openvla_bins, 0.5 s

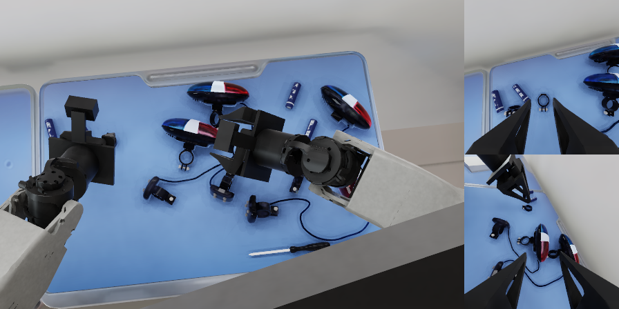R -17 -28 932, -74 -19 64, 25 -97 0, 58. L -221 -27 966, 12 -44 89, 99 15 -6, 38. Camera 964, 0 -30 -95

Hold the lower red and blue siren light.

113 126 163 132 124 125 165 128 128 127 128 128 128 108
